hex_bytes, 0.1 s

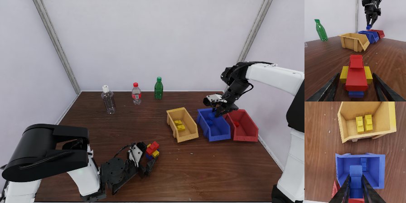R 315 449 451, -32 95 -5, -14 1 99, 25. L -7 525 288, 72 14 68, 69 0 -72, 71. Camera 575, 0 63 77, 100 0 0

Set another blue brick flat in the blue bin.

7CE7DF88E81680F808C038008008008008008003A4
